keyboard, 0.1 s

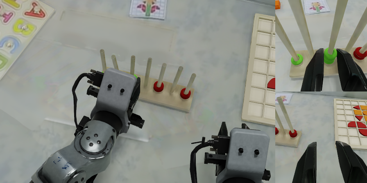R 152 623 170, 11 42 90, 99 0 -12, 25. L -11 675 275, 34 42 85, 93 1 -38, 18. Camera 711, 0 94 35, 100 0 0

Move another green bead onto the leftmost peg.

R> x1 L> a1 r5 x7
